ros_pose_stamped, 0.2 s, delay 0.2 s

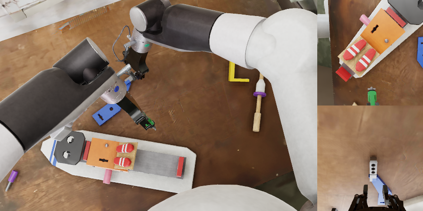R 522 -90 64, -6 28 -96, -98 -22 0, 30. L 353 -48 195, -30 -27 -91, 94 9 -34, 9. Camera 154 5 979, 25 -12 -96, -44 -90 0
right_pose: {position: {x: 0.5218, y: -0.0898, z: 0.0644}, orientation: {x: -0.772, y: 0.618, z: 0.111, w: 0.091}}
right_gripper: {position: 0.0295}
left_pose: {position: {x: 0.3529, y: -0.0480, z: 0.1952}, orientation: {x: -0.643, y: -0.737, z: 0.207, w: 0.025}}
left_gripper: {position: 0.0086}

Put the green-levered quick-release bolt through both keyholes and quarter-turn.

right_pose: {position: {x: 0.5264, y: -0.0889, z: 0.0588}, orientation: {x: -0.777, y: 0.616, z: 0.097, w: 0.085}}
right_gripper: {position: 0.0302}
left_pose: {position: {x: 0.3530, y: -0.0480, z: 0.1954}, orientation: {x: -0.643, y: -0.737, z: 0.207, w: 0.025}}
left_gripper: {position: 0.0000}
